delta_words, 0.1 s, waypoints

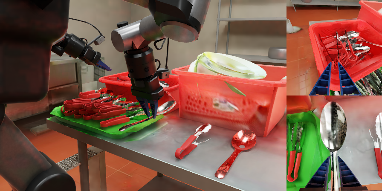R 27 284 811, 19 95 23, 74 2 -68, 21. L -166 188 1184, 74 56 37, 53 -16 -83, 16. Camera 352, 0 26 97, 100 0 0

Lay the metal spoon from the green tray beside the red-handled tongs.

R right 9 near 5 ccw 1 close 21 L right 7 down 1 away 1 tipnear 1 tipleft 1 close 1
